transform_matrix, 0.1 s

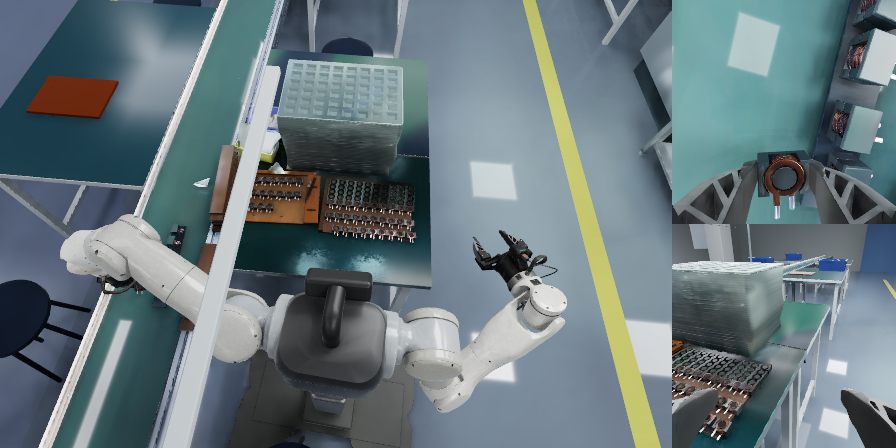R 355 -410 259, 90 35 -26, 36 -93 -1, 82. L 183 641 56, 4 -15 -99, 27 -95 15, 31. Camera -195 -9 1243, 49 3 -87, 9 -100 2
right matrix: 0.248 0.363 0.898 0.355 0.089 -0.932 0.352 -0.410 0.965 -0.007 -0.264 0.259; gripper: 0.082
left matrix: 0.963 0.266 0.038 0.183 0.269 -0.952 -0.146 0.641 -0.002 0.151 -0.988 0.056; gripper: 0.031

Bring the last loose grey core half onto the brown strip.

left matrix: 0.991 0.128 0.026 0.200 0.130 -0.981 -0.142 0.616 0.007 0.144 -0.990 0.069; gripper: 0.019
